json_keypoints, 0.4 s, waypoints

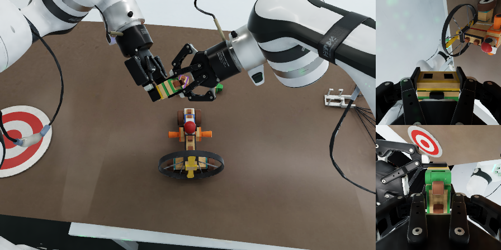R 396 94 308, -23 84 -50, -70 -50 -51, 32. L 386 114 289, -69 -51 -51, 68 -22 -70, 64. Camera -7 8 859, 49 6 -87, 10 -99 -1
{"right": {"points": [424.1, -6.1, 367.7, 414.7, 107.2, 321.5, 378.2, 81.5, 294.9]}, "left": {"points": [469.3, 175.8, 349.8, 414.7, 105.1, 259.4, 358.0, 123.4, 318.0]}}

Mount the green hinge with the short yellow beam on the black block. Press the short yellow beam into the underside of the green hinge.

{"right": {"points": [424.1, -1.6, 364.2, 402.2, 103.1, 309.0, 388.2, 93.0, 298.9]}, "left": {"points": [466.2, 183.2, 344.2, 400.0, 115.2, 267.7, 370.1, 124.8, 297.1]}}
